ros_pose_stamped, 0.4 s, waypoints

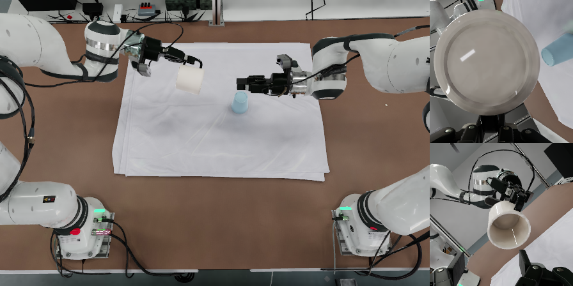R 416 -63 271, 4 100 -3, 76 -5 -64, 68. L 511 102 286, -16 -96 -22, 48 12 -87, 18. Camera -110 17 1029, 37 1 -93, -1 -100 -1
right_pose: {position: {x: 0.4159, y: -0.0627, z: 0.2709}, orientation: {x: -0.657, y: -0.291, z: -0.305, w: 0.625}}
right_gripper: {position: 0.0678}
left_pose: {position: {x: 0.5107, y: 0.1024, z: 0.2856}, orientation: {x: 0.246, y: 0.742, z: -0.617, w: 0.094}}
left_gripper: {position: 0.0181}

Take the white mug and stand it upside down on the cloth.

right_pose: {position: {x: 0.4069, y: -0.1335, z: 0.2823}, orientation: {x: -0.649, y: -0.294, z: -0.307, w: 0.630}}
right_gripper: {position: 0.0890}
left_pose: {position: {x: 0.5211, y: 0.0892, z: 0.2723}, orientation: {x: 0.386, y: 0.778, z: -0.489, w: 0.079}}
left_gripper: {position: 0.0000}
